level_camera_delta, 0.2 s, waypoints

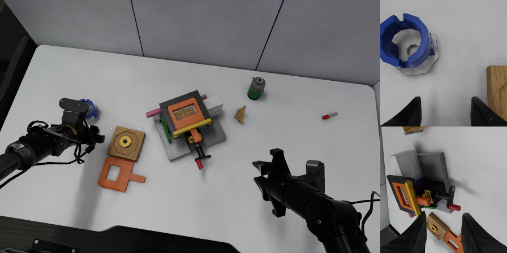R 160 654 159, -31 79 54, 10 59 -80, 31. L -299 795 318, 7 88 46, 97 4 -22, 45. Camera 870, 0 92 38, 100 0 0

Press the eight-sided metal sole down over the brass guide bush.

R500500501500501499501 L549495486469522511499
